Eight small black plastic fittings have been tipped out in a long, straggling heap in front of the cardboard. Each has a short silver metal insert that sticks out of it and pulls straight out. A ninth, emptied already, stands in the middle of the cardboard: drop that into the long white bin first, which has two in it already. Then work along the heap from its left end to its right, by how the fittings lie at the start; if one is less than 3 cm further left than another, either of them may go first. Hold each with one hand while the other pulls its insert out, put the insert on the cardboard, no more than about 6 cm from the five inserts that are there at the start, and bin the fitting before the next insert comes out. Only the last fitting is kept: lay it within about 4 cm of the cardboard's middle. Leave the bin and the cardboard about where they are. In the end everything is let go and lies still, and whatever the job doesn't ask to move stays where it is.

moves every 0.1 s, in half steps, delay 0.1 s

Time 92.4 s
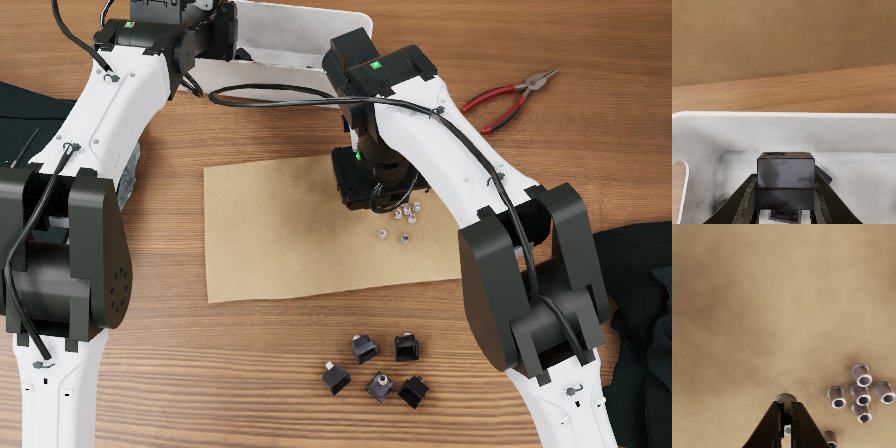C565 R510721358498600499598503519007 L459701417511568572599500485026

R502518498500502494494
R500502504
hold
R500500504
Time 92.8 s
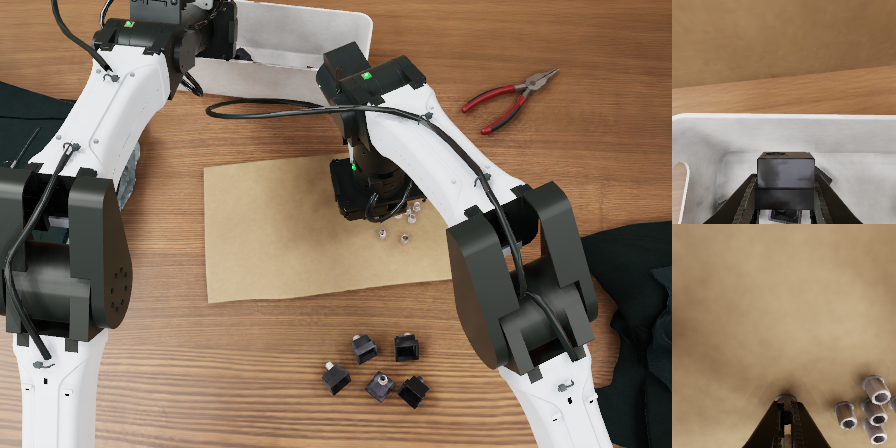C565 R510724357500600497598500519007 L459701417511568572599500485026

hold
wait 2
R500500502500500500514 L500502498498500500520
R500500502500500500512 L500502498498500500520
R502500502500500500508 L502500500500500500517
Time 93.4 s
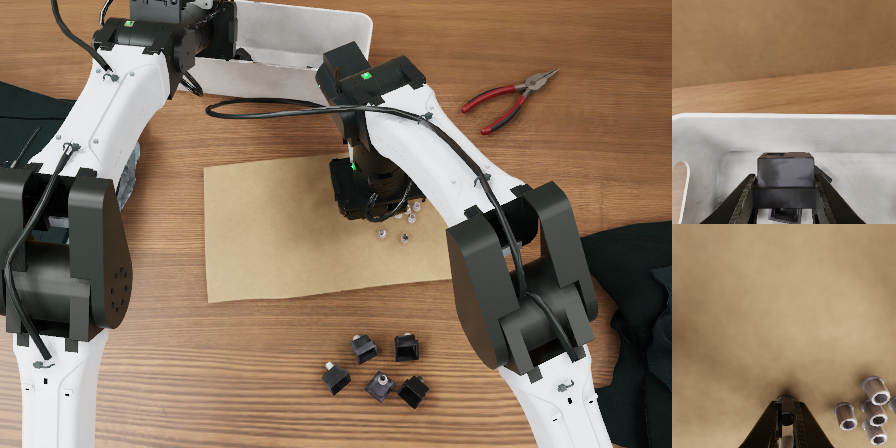C565 R510724358500600498598500518014 L459700417511568572599500485035

hold
hold
hold
L502484498
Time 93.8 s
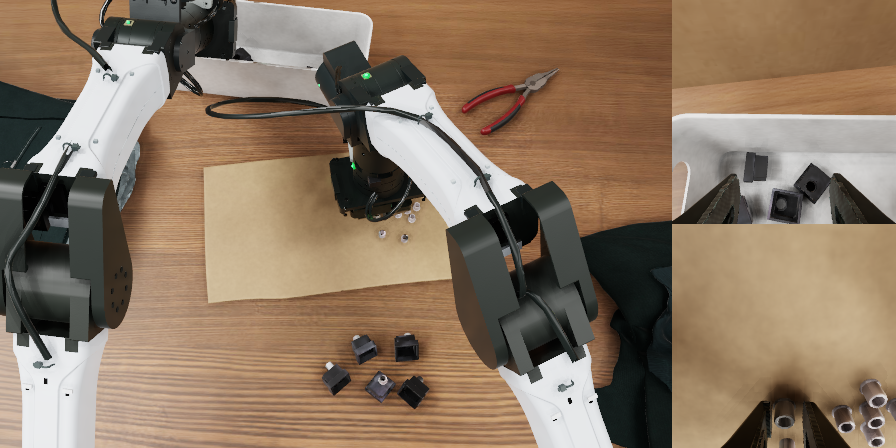C565 R510724358501600499598500518018 L459700417511568572599500485044

L500466498
R500482498 L507448482
R498464498 L514434465
R496436504 L521436439502500498500
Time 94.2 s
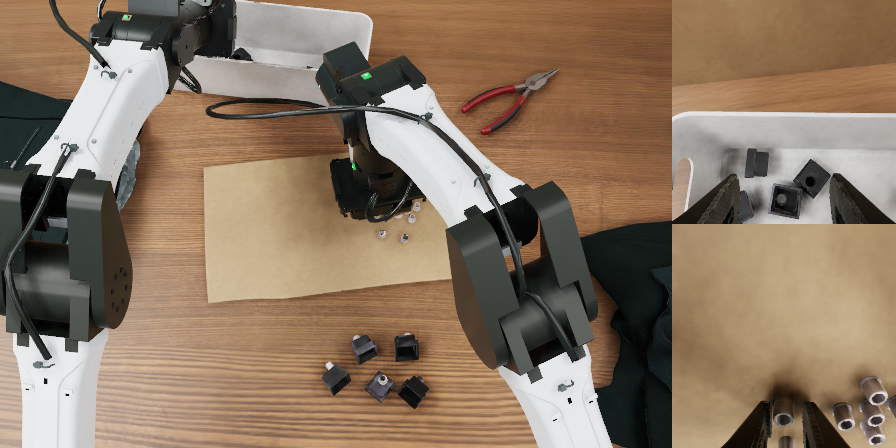C565 R510723357501600497598499518018 L459700415511570570599500485044

R491414512506500504500 L528424421502498498500
R493402512507502512505 L536418416504496496500
R493398512507504518505 L536426414504494494500
R492394506503510530500 L530442411500490494500
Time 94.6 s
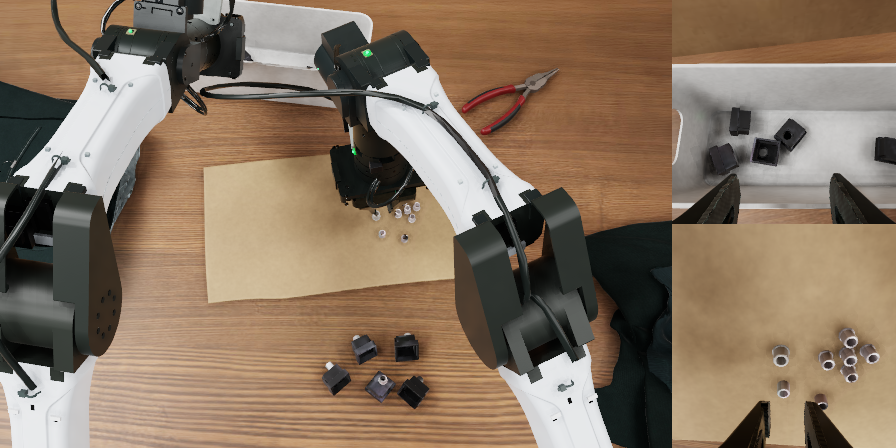C565 R510713356502600494598499518022 L464694402512573568599499483044

R494382506502514542500 L526456409494488492500
R500372502500518550500 L524462409490486492500
R500358500501520558500 L524464407488484491500
R500354492501518560500 L526466407486482491500
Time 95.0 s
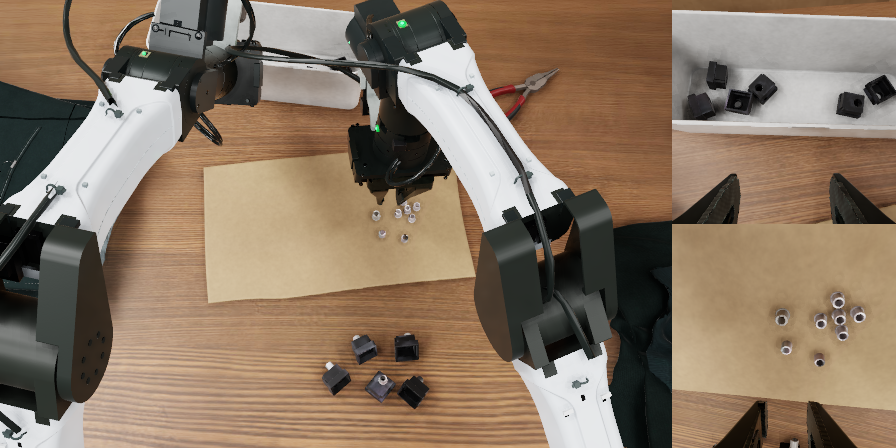C565 R513703355485598487598516508022 L469693389511578562599496487044

R503358482499518562500 L526468405486480491500
R511374471497514560500 L526470407483476489500
R518390457495512556500 L522474407479474489500
R520414453494506544500 L522476407477472489500
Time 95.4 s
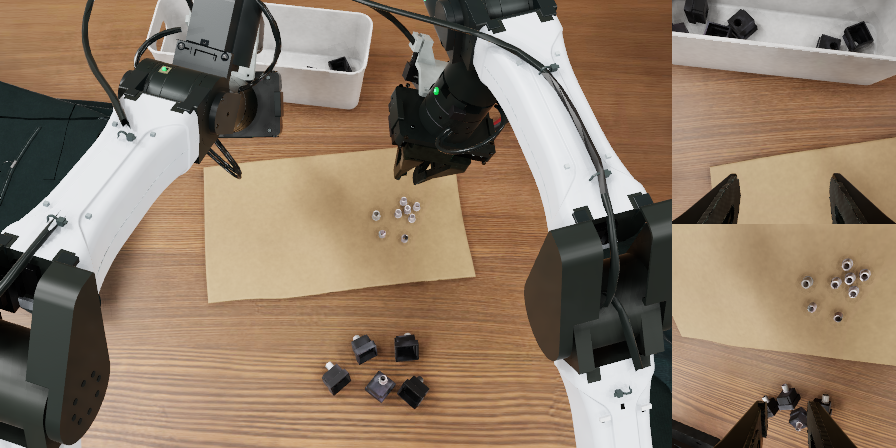C565 R518688352459590487591540494022 L474692374509586551600492496044

R516430455498502534500 L522476409477470489500
R503444470503498524500 L524476411477468489500
R493454480507498518500 L524472413479468489500
R491460486507498514500 L526470417482466491500
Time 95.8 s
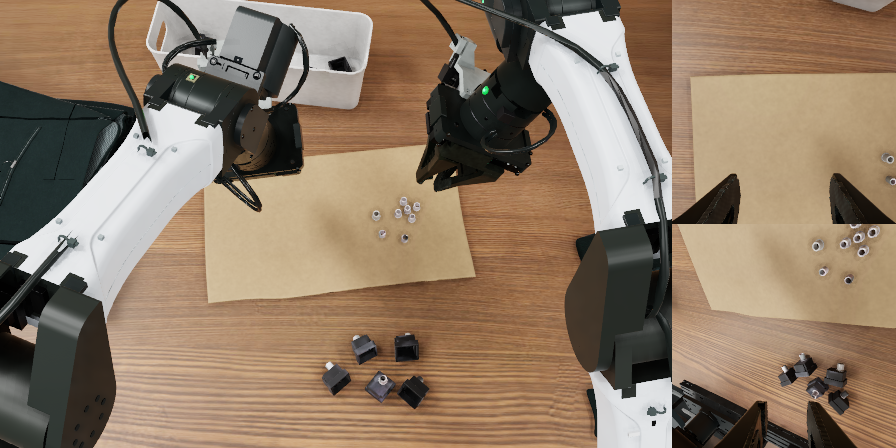C565 R521684348450585485586549490022 L478695358505594533599491510044

R493464488507498512500 L528466421484466491500
R494464490506498510500 L532466422484466491500
R496464490508498510500 L533466424486466491500
R498468494508498508500 L535468424485468489500
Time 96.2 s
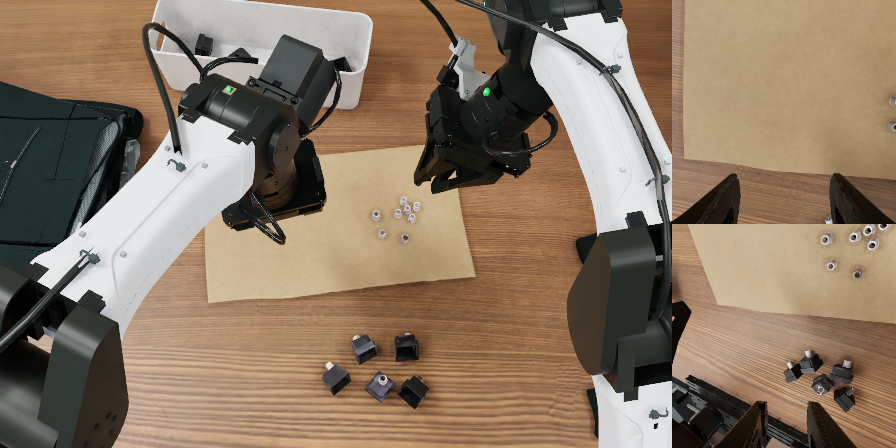C565 R520682347448584485585552491022 L482696344500598518597495525044

R500478496504498506500 L536472420485470489500
R500492498 L536476418488472491500
L534482414488474493500
L530492407488476495500
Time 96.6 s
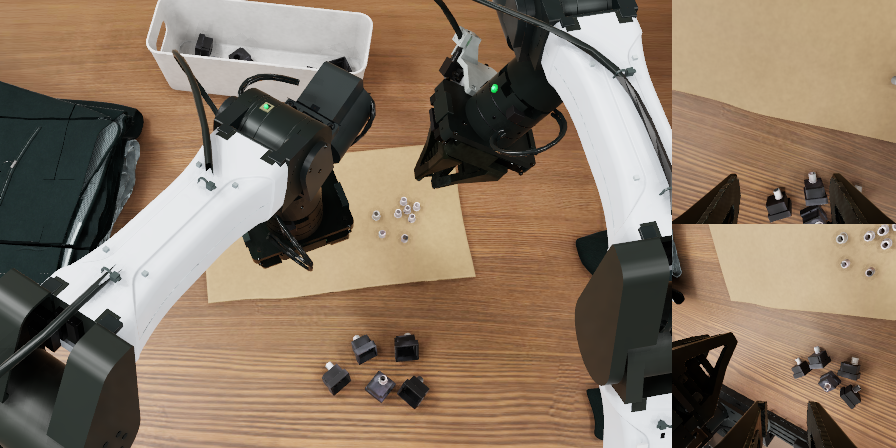C565 R520679346445583487584554493022 L488696335500600510594497535044

L523502401486478497500
R500504502 L521510401488480497500
R500504502 L520512403490480496500
R500504502 L518520407492484496500
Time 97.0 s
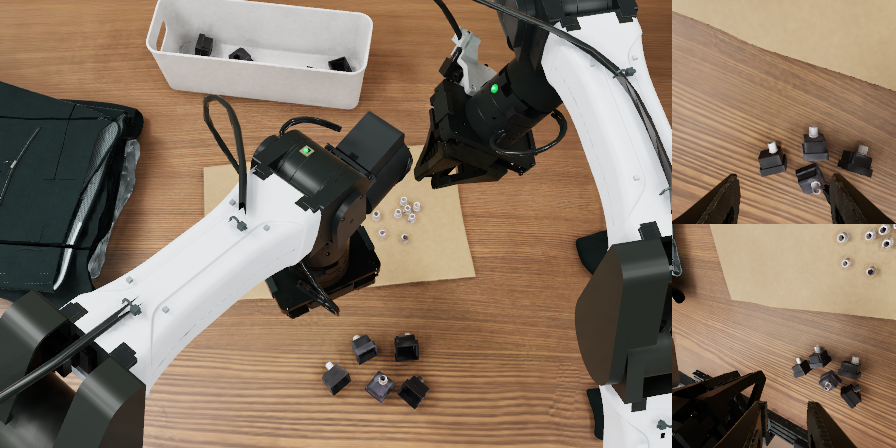C565 R520679346445583487584554493022 L493700319498600501591501542044

R500504504 L518522419494486496500
R500504502 L509514440496488496500
R500502504 L504516454498490496500
R500504504 L500518464500492496500
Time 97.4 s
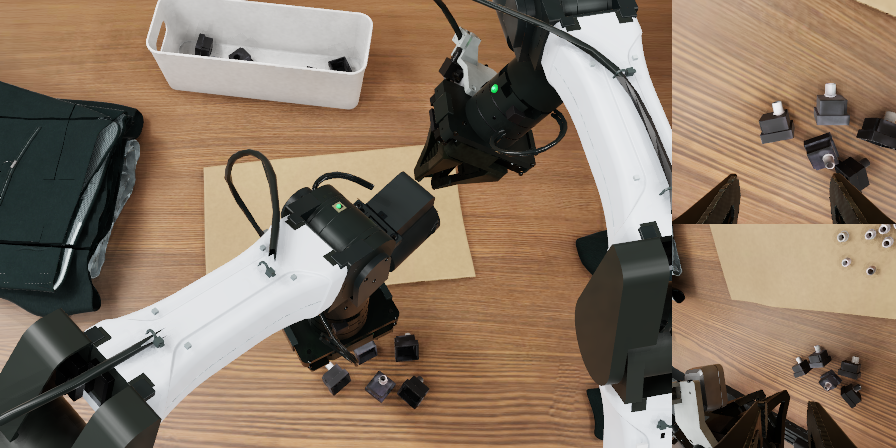C565 R520679346445583487584554493022 L497705310498600498589502545044

R500502504 L498518464500494498500
R500504504 L496516464
R500504504 L495508470
R500504502 L493506476
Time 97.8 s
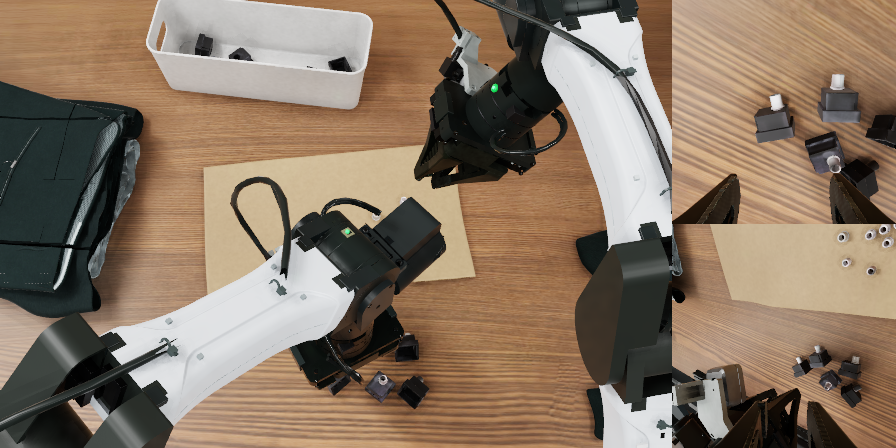C565 R520679346445583487584554493022 L497710307498600498589502546044

R500504502 L493506482
L493508482
L491510480
L491512480
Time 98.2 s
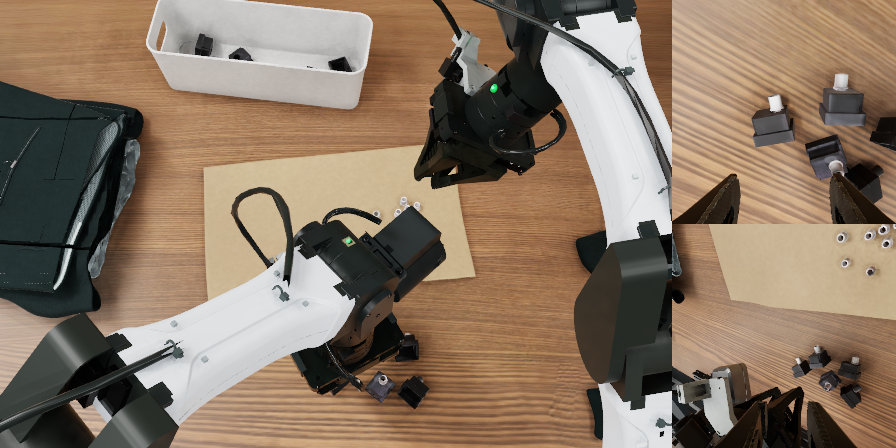C565 R520679346445583486584554493022 L498711307499600499588501547044

L491510480
L491506480
L491504482
L491502482
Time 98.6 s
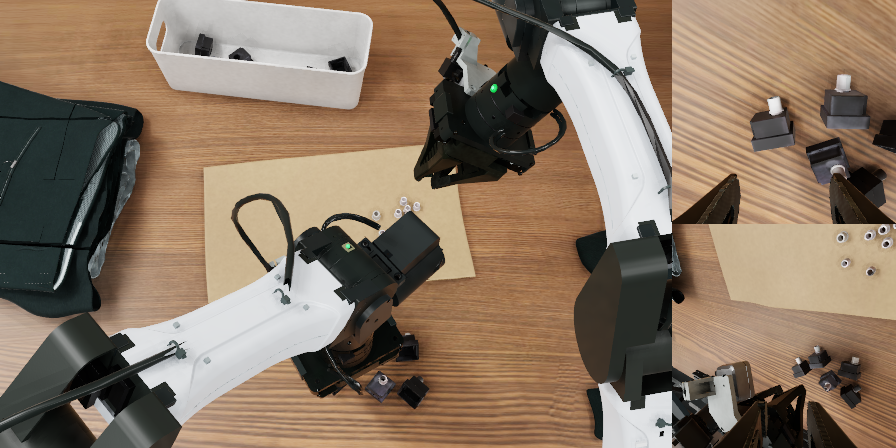C565 R520679346445583486584554493022 L498712307499600499588501547044

L491502482
L491502482
L491502482
L493498486
L498494494
L500490498
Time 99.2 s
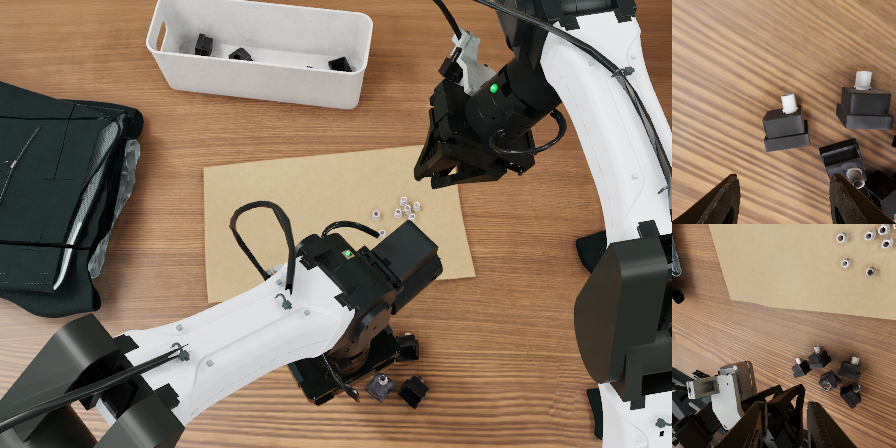C565 R520679346445583486584554493022 L496714305498600498588503548044

L502492500
L500496500
hold
hold
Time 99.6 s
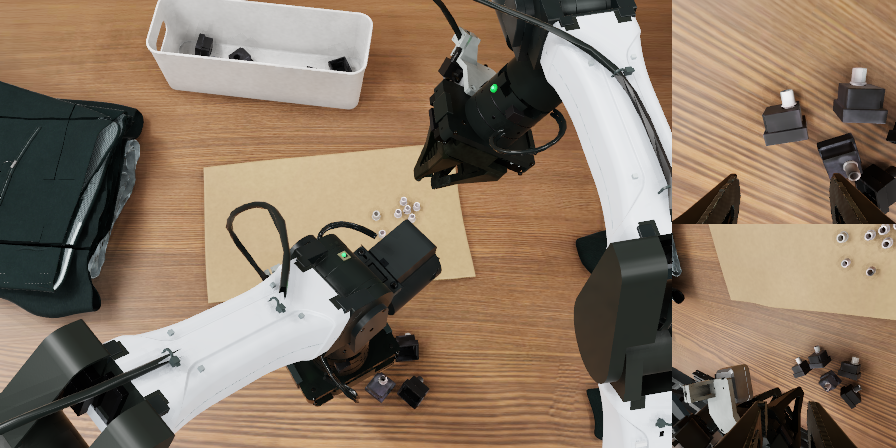C565 R520679346445583486584554493022 L497713304499600499588501548044

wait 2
L500510500500494500500
L500520502500490500500
L500526500500478500500
L498532498498470502500
L496536496496470504500
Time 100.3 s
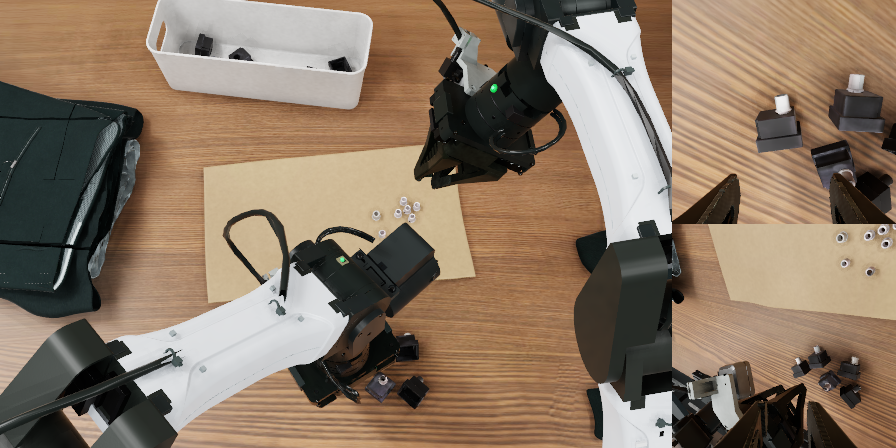C565 R520679346445583486584554493022 L497715305501600501585499553044

L496540496496476504500
L494546494494484506500
L492548492494490508500
L492546492492496508500
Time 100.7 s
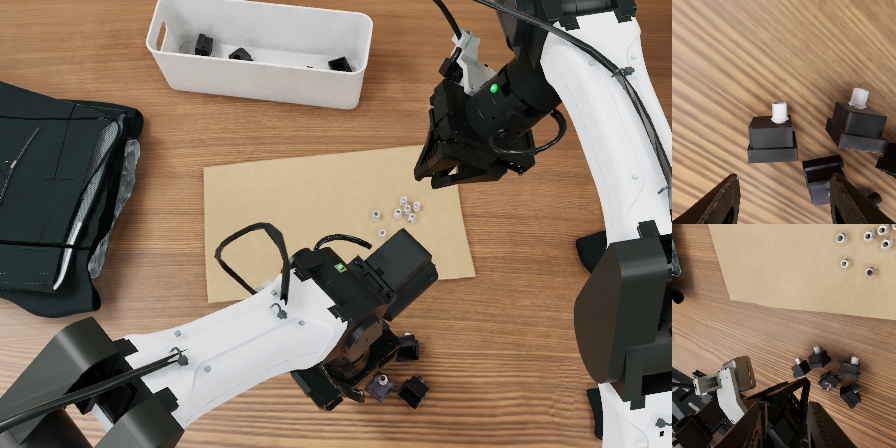C565 R520679346445583486584554493022 L498717306503600502578497562044

L492538492494498506500
L492538494494498506500
L492538494494498508500
L492540494494500508500
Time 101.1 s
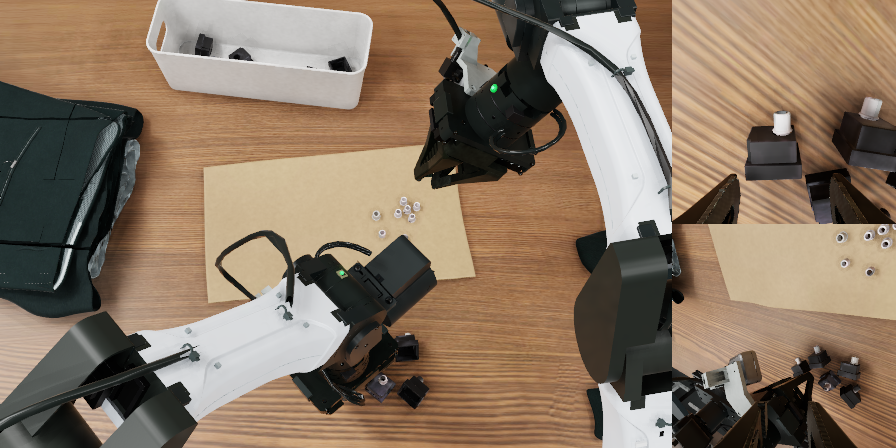C565 R520679346445583486584554493022 L498721306503600502578497563044

L492536492494500508500
L490530492494500506500
L492526492494500506500
L492524492494500506500
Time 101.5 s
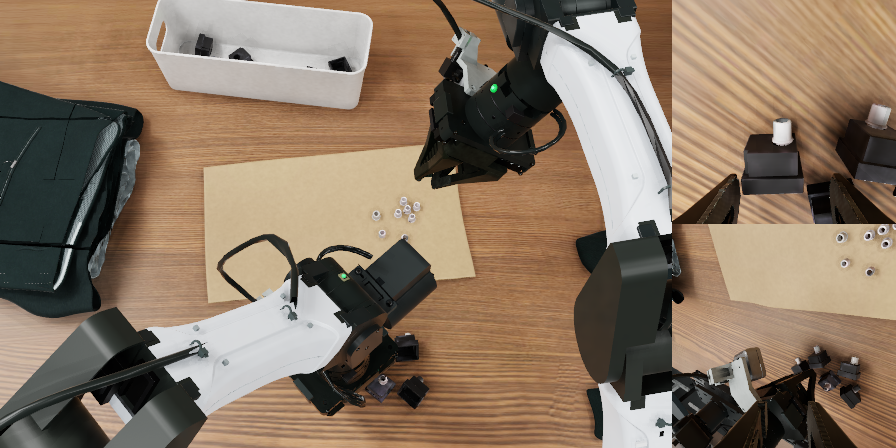C565 R520679346445583486584554493022 L498722305502600502578497563044

L492522494494500506500
L492522494494500506500
L494518496494500506500
L496510498
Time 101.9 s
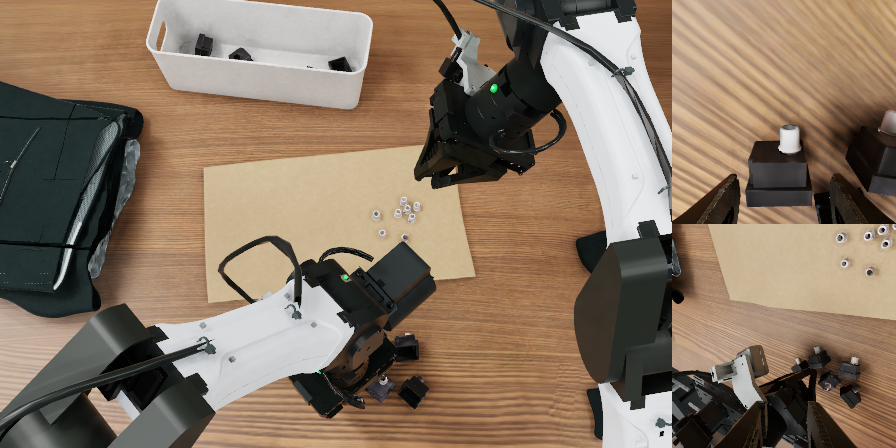C565 R520679346445583486584554493022 L497725305500600500578500563044

hold
L502498504
L502498504
L504498502
L504498502
L504496504
L502496504
L504496504
L504496504
L504498502
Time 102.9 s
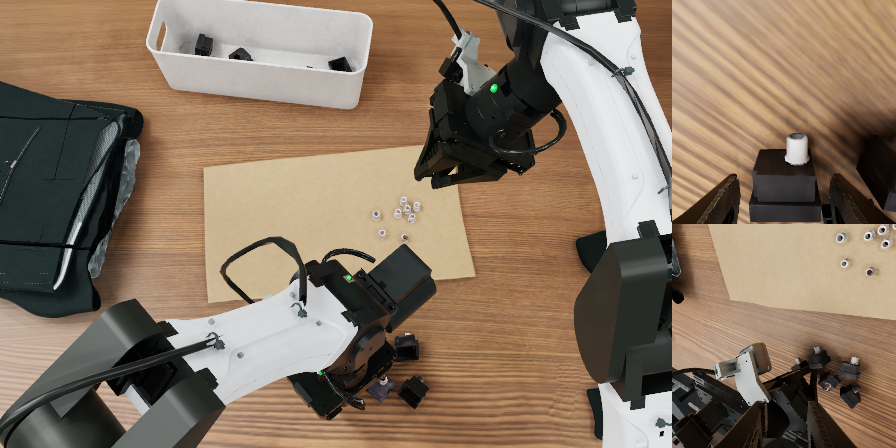C565 R520679346445583486584554493022 L497725305499600499578501563044

hold
hold
hold
L500500500500500500460
L500500500500500500460
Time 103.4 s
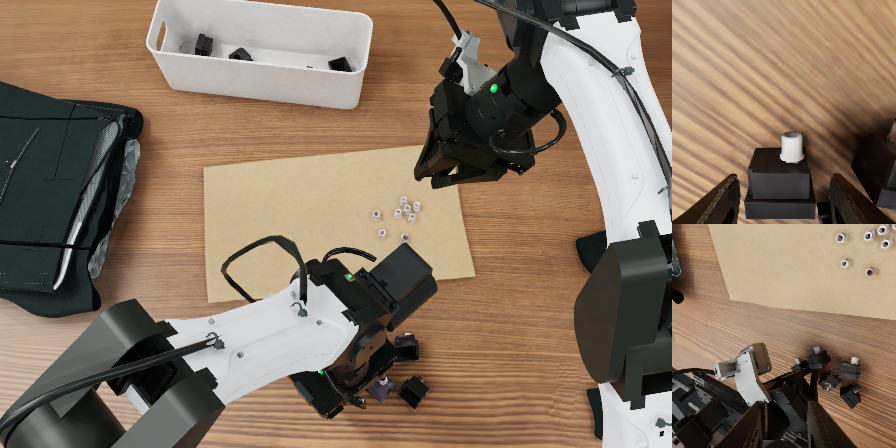C565 R520679346445583486584554493022 L497725305499600499578501563025

L500500500502500500476
L500500500502500500476
L500500500500500500476
L500484500
L500466500
L502454502
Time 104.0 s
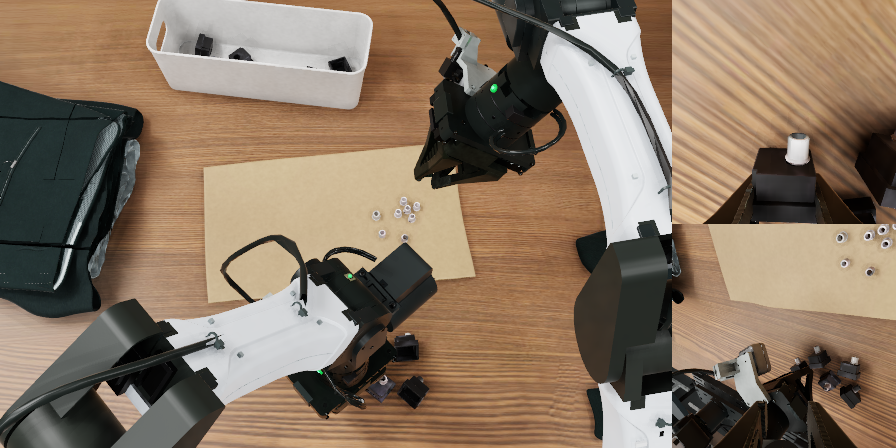C565 R520679346445583486584554493022 L496724304497600497577504563026

L506444508506500494490
L509440512512504491490
L509436516516508489490
L507438522524520489490
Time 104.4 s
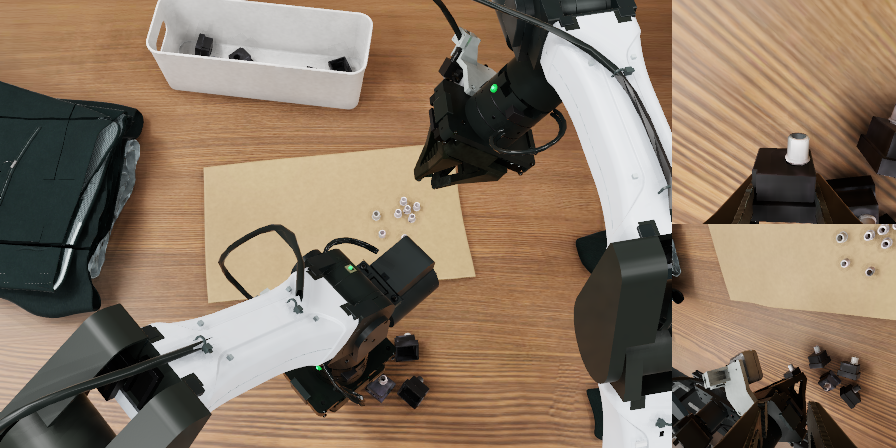C565 R520679346445583486584554493022 L496720304497600498578504563026

L501442526532528491490
L493446530540536494490
L481456529542540498490
L473468527542540506490
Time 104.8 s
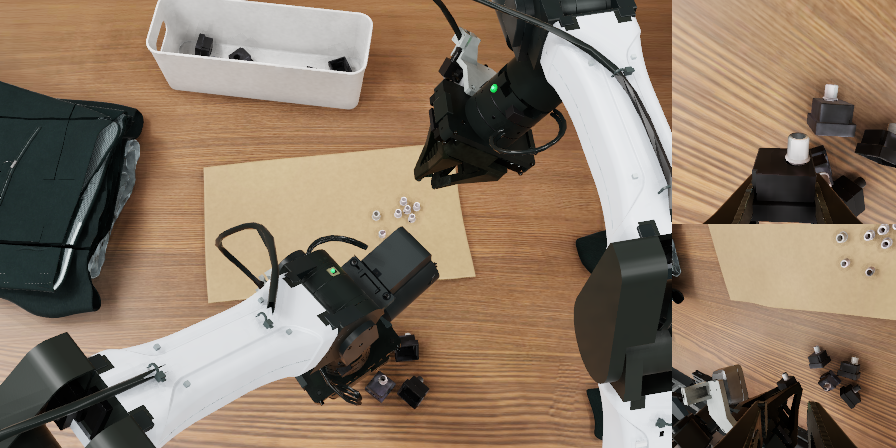C565 R520679346445583486584554493022 L499712308506599511584489552026

L469472529544542508490
L469472531545540512490
L467470532547540514490
L468472534547540516490
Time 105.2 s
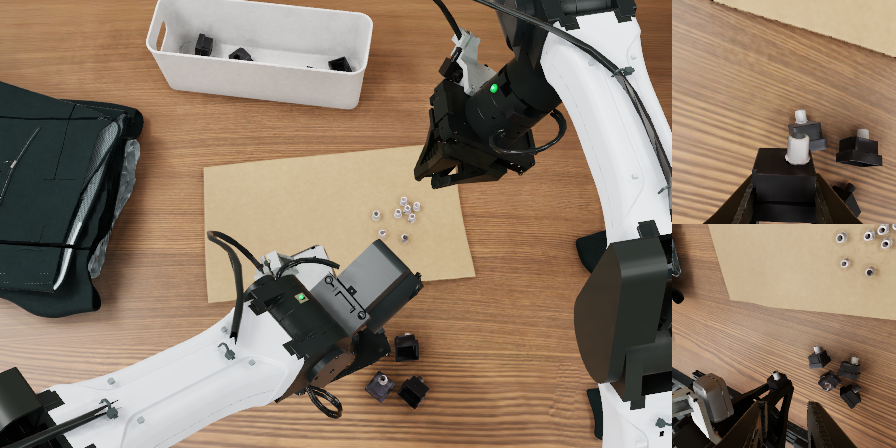C565 R520679346445583486584554493022 L497708314512594533593478529026

L465474532547538518490
L466476534547536522490
L464476534547536524490
L464478534547534526490
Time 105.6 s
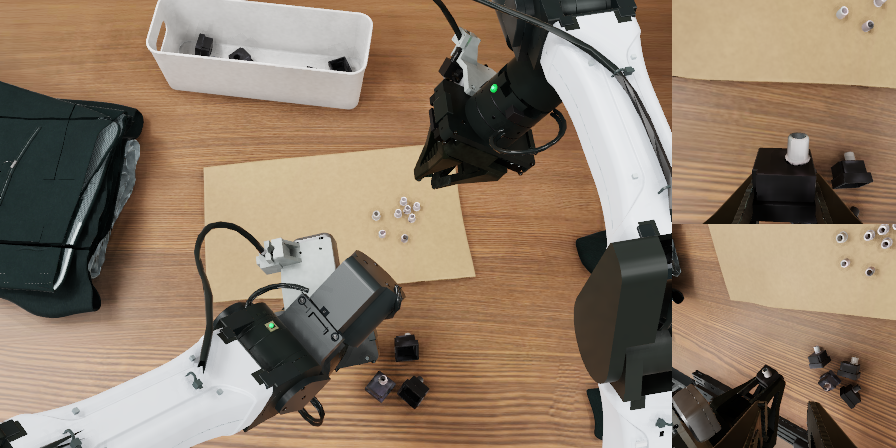C565 R520679346445583486584554493022 L496705320517584551597477505026

L462478534547532526490
L460480534547528528490
L456480534548526532490
L456482534548524534490
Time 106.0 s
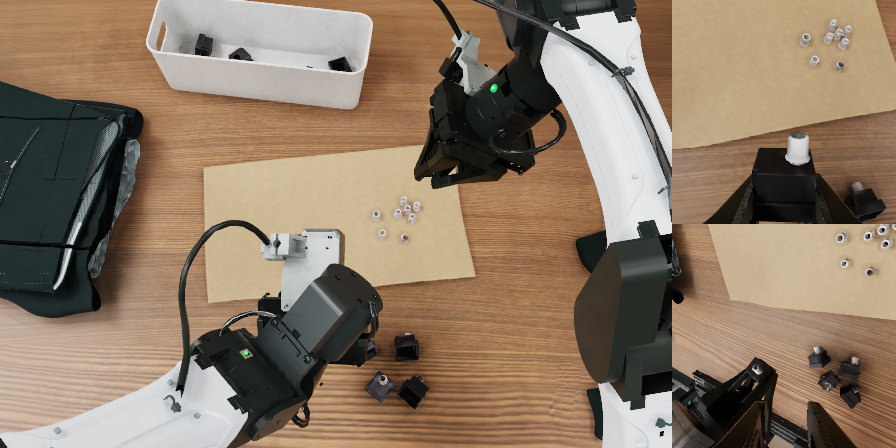C565 R520679346445583486584554493022 L495703325522573565598483486026

L456482534548522536490
R486498501 L453484532546520536490
R474496503 L455486532546518538490
R454496504 L455490530546516540490
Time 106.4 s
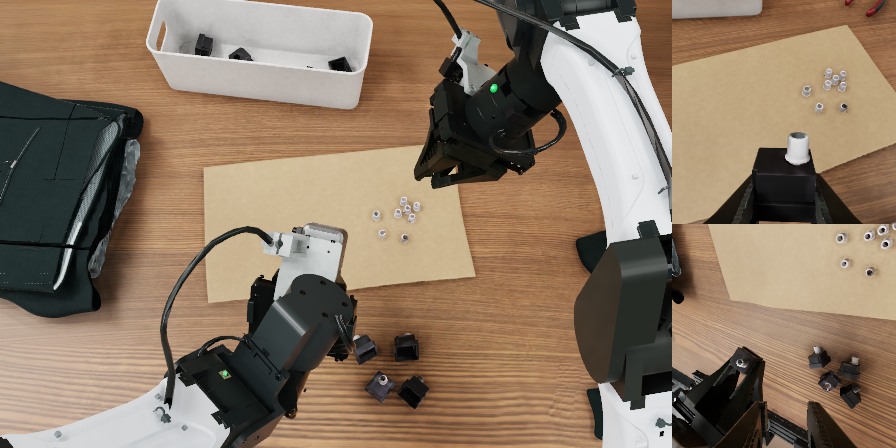C565 R520679347445583487584554493022 L493699331526555579596497471026

R434498503 L457500528544514544490
R422502502498498500500 L455514526538512548490
R420504506 L455518526538510548490
R424510508 L459514526538506546490
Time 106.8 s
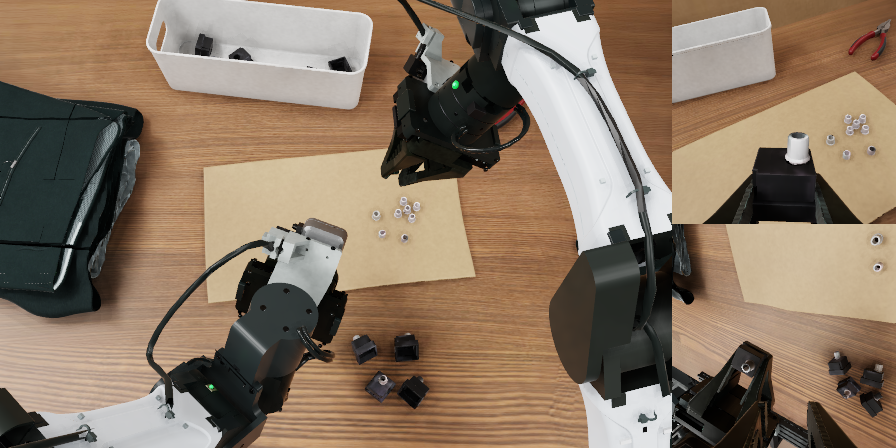C565 R510678347446583486584554495022 L491694338527534590592517465026

R430512505498502500500 L463516520534506546490
R448512502 L468520509522504541490
R458514502 L470518509516502533490
R464514502 L476512509513502525490
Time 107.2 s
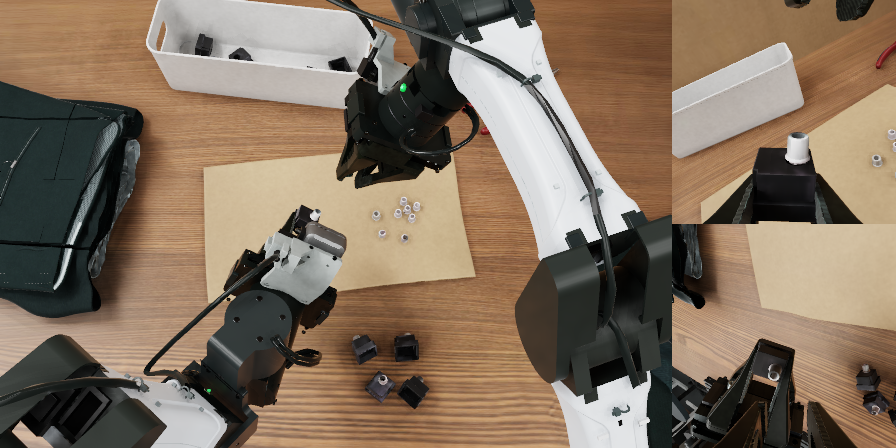C565 R500680347446583485584554495022 L488694343525519595586539469026

R466516502 L478510509511500522490
R468518497 L482510505509502518490
R476520497 L484506503507502514490
R480522495 L484506505504502510490
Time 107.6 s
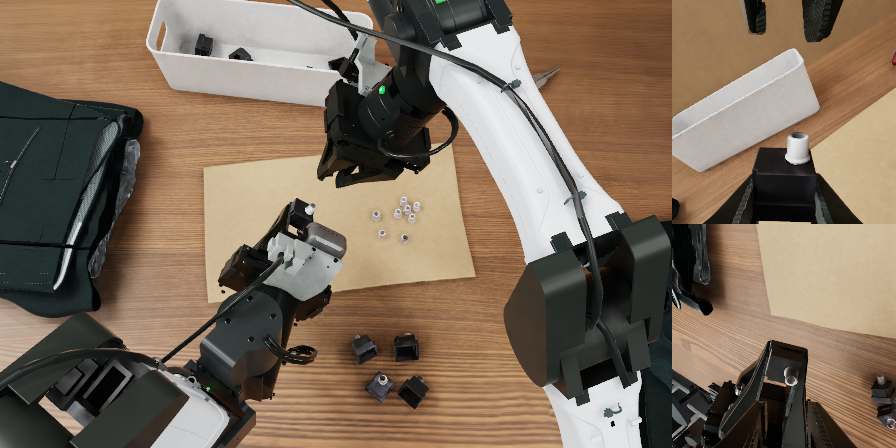C565 R495681348445583487584555495022 L486694345524515596583547471026

R484524495 L484504507502500508490
R484528493 L484502511
R485532489494500498500 L487498513
R489532486494500496500 L489496513
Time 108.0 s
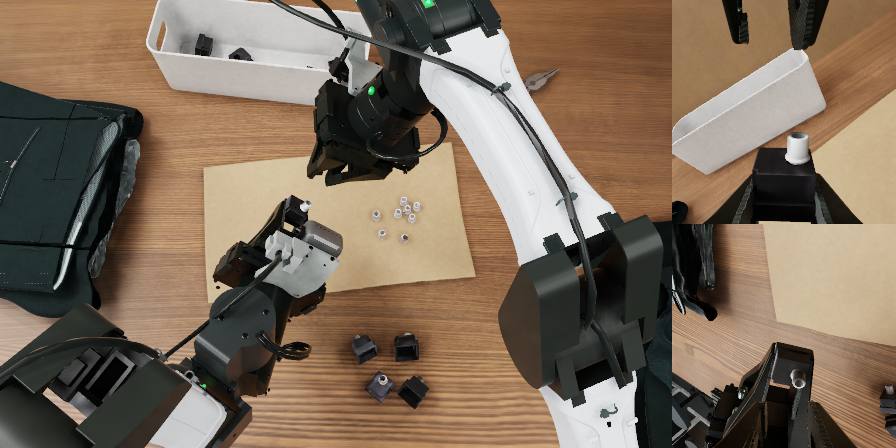C565 R493682349445582489583555496022 L485695346524515596582550472026

R493524486494500496500 L494496508
R495516486494500496500 L496494506
R497512488 L496496504
R497512488 L496496504
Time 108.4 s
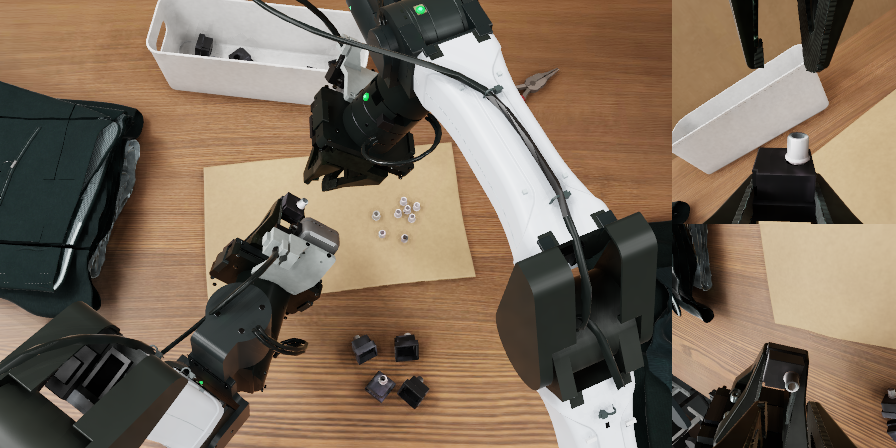C565 R492683349445583488583555495022 L484695347524515596582550471026

R497512488 L496496504
R498512490 L496496504
R500506494 L498496504
L500496502
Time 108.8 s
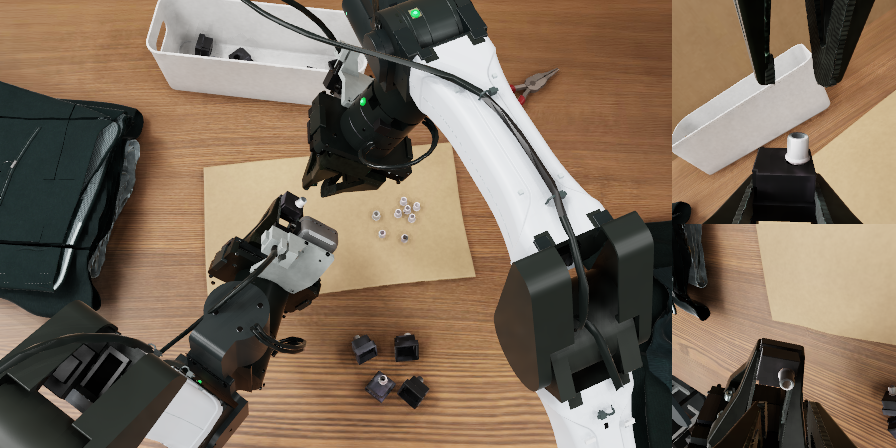C565 R492685348446583486584554495022 L484695347524515596582551472026

hold
hold
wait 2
R494508498
R488512499
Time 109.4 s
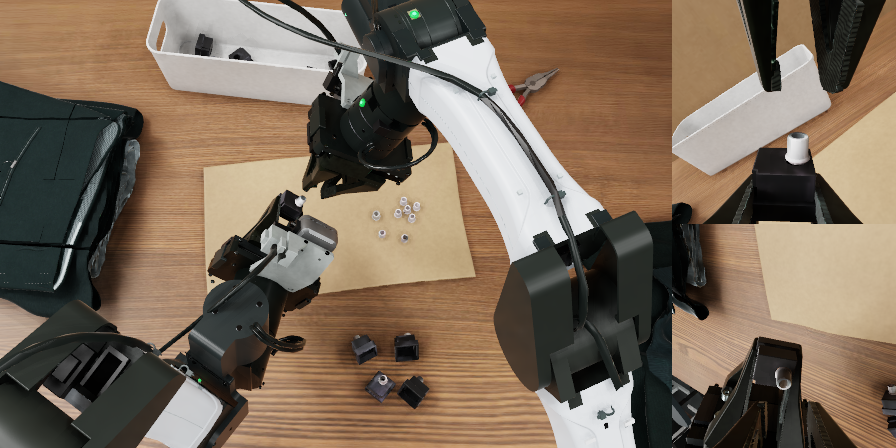C565 R492685347446583486584554494022 L484695348524515596581551472026

R488510499
R486506499
R488510499
R488510501
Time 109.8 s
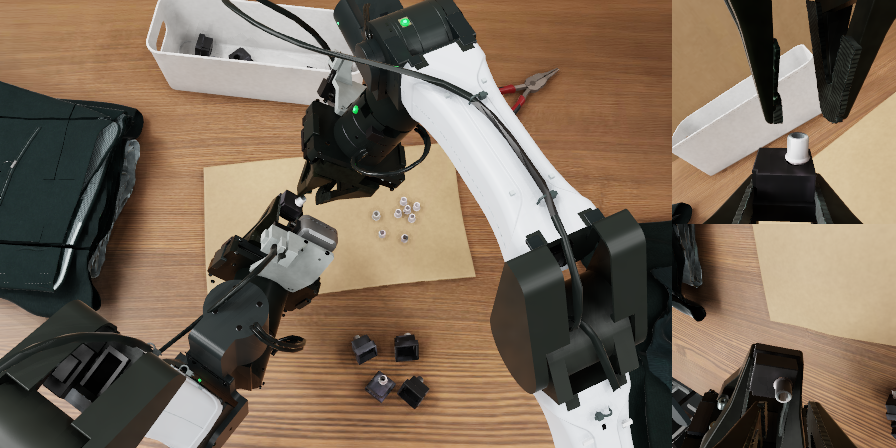C565 R490688347446583485584553494022 L484695348524515596581551472026

R492506498
R492504500
R490506500
R492502500
